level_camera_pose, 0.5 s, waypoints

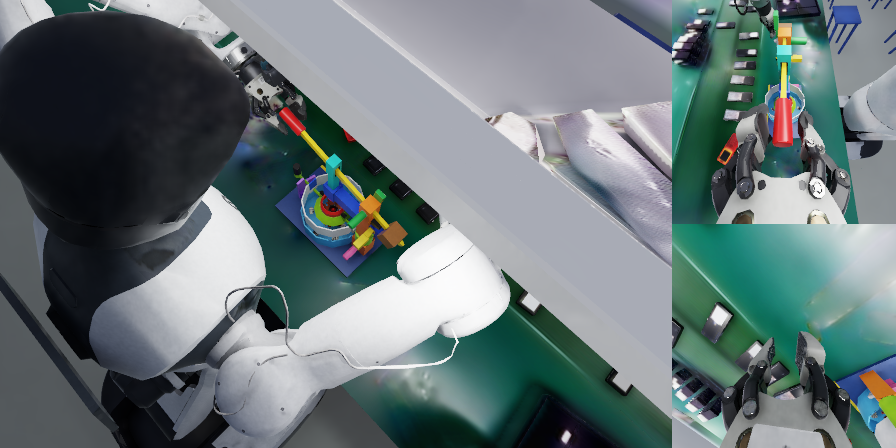R 284 1003 222, 16 92 -35, -99 15 -4, 30. L -89 801 518, 60 51 -61, -71 0 -70, 38. Camera 1131, 0 94 35, 100 0 0
R571751306516592465401515496030 L478700380560551439429500430038

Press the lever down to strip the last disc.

R571751306515592465401515496030 L472697386561550438429499430038
